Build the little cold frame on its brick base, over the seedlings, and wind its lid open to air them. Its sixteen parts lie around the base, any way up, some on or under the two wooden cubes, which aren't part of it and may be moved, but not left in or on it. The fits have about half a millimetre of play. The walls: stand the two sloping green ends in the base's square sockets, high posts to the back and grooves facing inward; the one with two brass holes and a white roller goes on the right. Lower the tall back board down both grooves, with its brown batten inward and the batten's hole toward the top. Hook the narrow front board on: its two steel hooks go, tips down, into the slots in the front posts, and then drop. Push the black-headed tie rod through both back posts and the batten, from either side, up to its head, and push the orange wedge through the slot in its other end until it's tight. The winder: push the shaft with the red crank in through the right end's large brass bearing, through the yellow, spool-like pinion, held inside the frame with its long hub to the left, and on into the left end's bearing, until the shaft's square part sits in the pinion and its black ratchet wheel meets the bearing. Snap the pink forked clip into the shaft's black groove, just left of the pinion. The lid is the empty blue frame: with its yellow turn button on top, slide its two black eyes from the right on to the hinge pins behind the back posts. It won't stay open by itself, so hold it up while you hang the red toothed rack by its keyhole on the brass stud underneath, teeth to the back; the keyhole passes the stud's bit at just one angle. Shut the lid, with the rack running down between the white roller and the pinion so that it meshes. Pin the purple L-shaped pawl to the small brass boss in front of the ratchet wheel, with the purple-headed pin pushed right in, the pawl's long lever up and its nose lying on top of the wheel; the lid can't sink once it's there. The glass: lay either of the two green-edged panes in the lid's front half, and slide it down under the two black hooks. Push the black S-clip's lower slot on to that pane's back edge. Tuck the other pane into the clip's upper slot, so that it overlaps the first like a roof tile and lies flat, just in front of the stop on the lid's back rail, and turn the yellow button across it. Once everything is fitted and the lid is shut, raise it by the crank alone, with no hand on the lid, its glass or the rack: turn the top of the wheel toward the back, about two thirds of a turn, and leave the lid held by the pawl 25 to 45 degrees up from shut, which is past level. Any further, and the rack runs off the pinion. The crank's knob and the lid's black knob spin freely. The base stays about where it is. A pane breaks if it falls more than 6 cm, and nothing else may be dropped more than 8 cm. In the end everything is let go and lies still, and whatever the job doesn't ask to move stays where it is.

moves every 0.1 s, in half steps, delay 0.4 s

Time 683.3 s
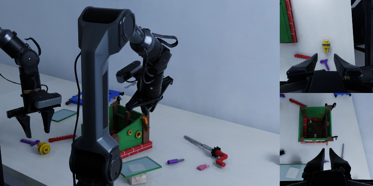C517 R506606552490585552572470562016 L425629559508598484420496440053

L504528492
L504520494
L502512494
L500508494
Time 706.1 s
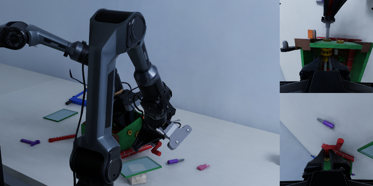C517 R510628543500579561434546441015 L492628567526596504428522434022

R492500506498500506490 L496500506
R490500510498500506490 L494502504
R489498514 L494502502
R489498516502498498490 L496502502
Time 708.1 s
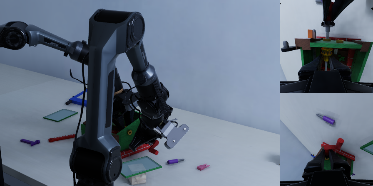C517 R508628545500578562435547441015 L491627568525597505427522435023

R489498514
R489498514498502502490
R487498513
R489498514
R491496514
R491496514498500500490
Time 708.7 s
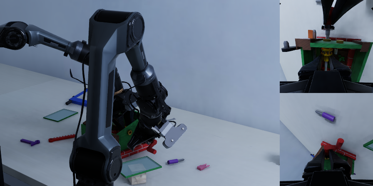C517 R507628546499578562434546440015 L491627568525597505427522435023

R491496514
R493496512
R494498508
R496498506
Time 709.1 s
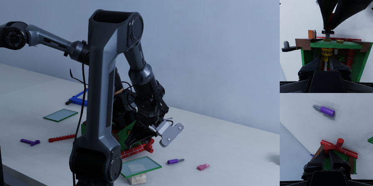C517 R505628548498579561433545441015 L492627568525597505427522435023

R496498506
R496498506
R496498506
R496498506
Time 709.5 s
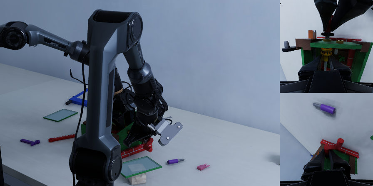C517 R504628549499579561433544441015 L492627568526597505427522435023

R498498504
hold
R500498502
R498498504
R496498506
R494498508
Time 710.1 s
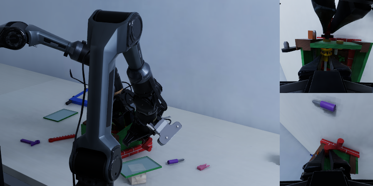C517 R504628550498579561433544441015 L492627567526597505427523435023

R496498506
R498498504
R498498504
R498498504
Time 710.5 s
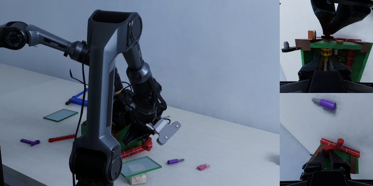C517 R503628551498579561433544441015 L492627567526597505427523435023

R498498504
R498498504
R498498504
R498498504
R498498504 L502500498502502496500
R498498504 L504500494506502492500
R498498504 L504498494511502488500
R498498504 L506498494513500487500
R498498504 L504496492513498487500
R498498504 L504496492511498488500
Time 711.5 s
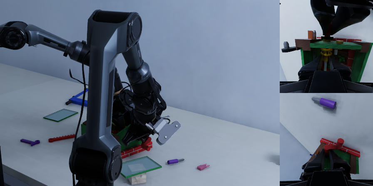C517 R503628551498579561433544440015 L492627567527596505427523435023

R498498504 L502496494506498492500
R498498504 L500496496
R498498504 L500496496
R498498504 L500496494
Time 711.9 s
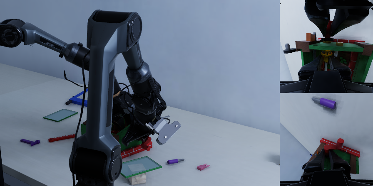C517 R503628551498579561433544440015 L493627567534594511429533438023

R498498504 L500496494
R498498504 L500496494
R498498504 L500498494
R498498504 L500498494
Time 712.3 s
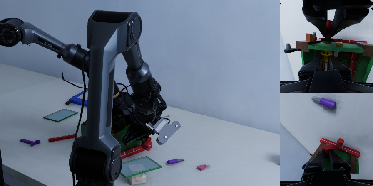C517 R503628551498579561433544440015 L493627567536592513430536438023

R498498504 L500498496
R498498504
R498498504
R500498502 L500500500
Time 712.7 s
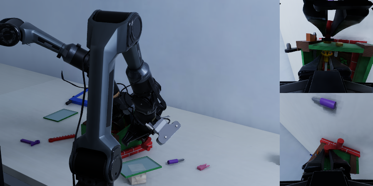C517 R503628551498579561433544440015 L493627567536592514430536438023

L498500502
R500500500 L496496504
R502500500 L492492506
R502494496500500500514 L488484503
R502490490500500500513 L482476501
R505480480500502500510 L476466499
R517470471500506498500 L470458497
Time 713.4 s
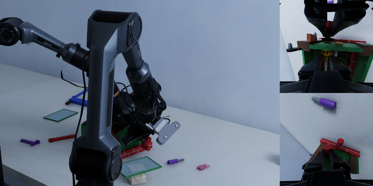C517 R503628551498579561433544440015 L493626567536592514430537438023

R524466461498510498500 L468460498500498506500
R528466457496512498500 L468468500500498508500
R528474461496512496500 L472482505500498508500
R528482467498512496500 L474492507500498508500
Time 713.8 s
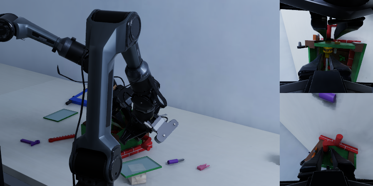C517 R500626551494579561435544438026 L491620565539591514431539439023

R527490477498512496500 L480502507500498508500
R527496485500512498500 L484510509500498508500
R527498489500512496500 L486512509500498508500
R526498491500510496500 L488512509500498508500
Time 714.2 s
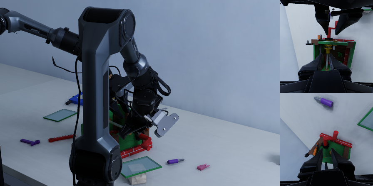C517 R500620546494579561435543437026 L489612564539591514431539439023

R526498491500510496500 L488514509502498508500
R526498491500512496500 L488512509502498508500
R522500493500510496500 L492510510
R516502495500508498500 L494508508
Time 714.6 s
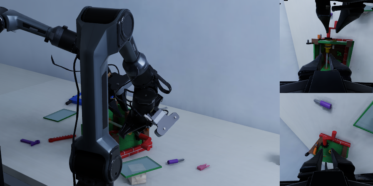C517 R500619545494579561435543437026 L488612564539591513431538438023

R514500499 L498506506
R508500500 L500506504
L500506504
L502504502
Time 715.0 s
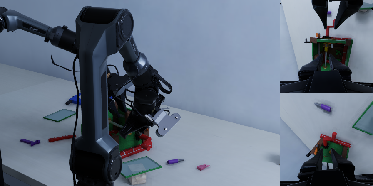C517 R501619544495579561434543439026 L487612564537592514431537438023

L502504502
hold
hold
hold
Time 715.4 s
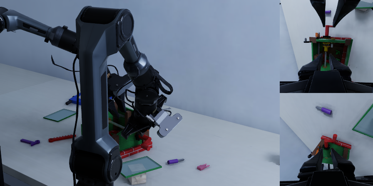C517 R503619544497579561432543440026 L486613564536592514430536438023

hold
hold
hold
hold
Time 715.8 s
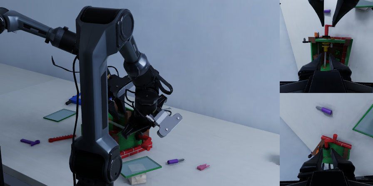C517 R503619544497579561432544441026 L487613564535592514430536438023

R508492494500500490524
R519486487503500482524
R548484464500504464512
R569490445496504448500
R596506420483506431500
R615522401472508421500
R619530392458506418500
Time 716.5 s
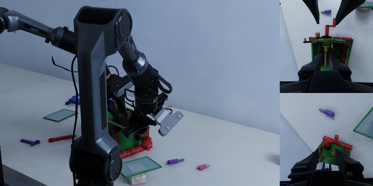C517 R505618543503578562434548442049 L487613564536592514430536438023

R613530389446500417500
R599522407442484417500
R586520422440472419500
R562512459440450421500
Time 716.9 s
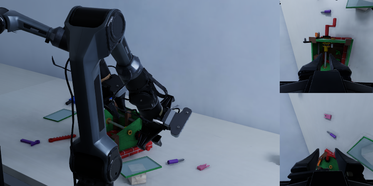C517 R519619530533578554453563438049 L487613564536592514430536438023

R547504488442438423500
R525508519445426429500
R510518537449420435500
R494532546456424450500
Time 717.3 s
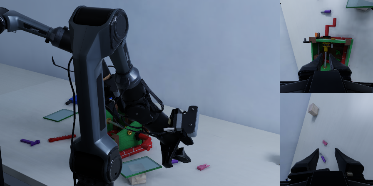C517 R535623515563569535486555417049 L487613564536592514430536438023

R484544547462430460500
R482544539471448475500
R485542529479464485500
R491526516488480493500
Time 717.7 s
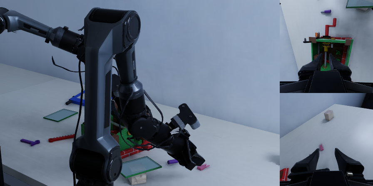C517 R539625516571556543537523410049 L487613564536592514430536438023

R498512510496490496500
R502502508
R502500508
R502500508
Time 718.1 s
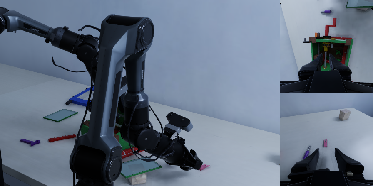C517 R537632522565555553562502422050 L487613564536592514430536438023

R502502506
R502500506
R502500504
hold
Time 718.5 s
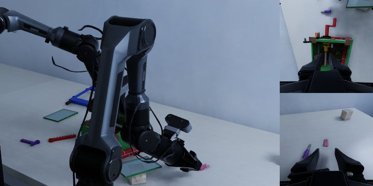C517 R537632522564555554564501423050 L487613564536592514430536438023

hold
hold
hold
R506504506
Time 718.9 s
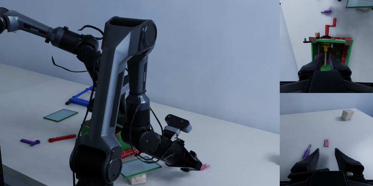C517 R537632523564554555565501424050 L487613564536592514430536438023

R510510510
R519518519
R525524525
R525522523
R523520521
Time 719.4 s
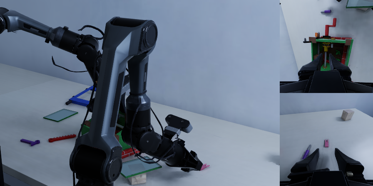C517 R538633523564554555565501424050 L487613564536592514430536438023

R515514515
R512510511
R506506504
hold
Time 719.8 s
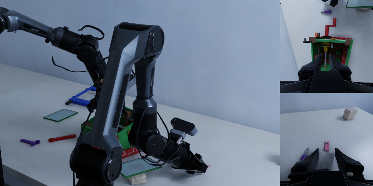C517 R541636527564554555565500424050 L487613564536592514430536438023

hold
hold
R500500500500502500460
R498500500500502500460
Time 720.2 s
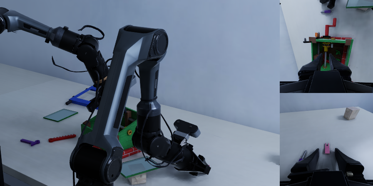C517 R543638529564554555565500424050 L487613564536592514430536438023

R498500500500502500465
R500500498500502500485
R500500498500502500488
R500500500500500500488
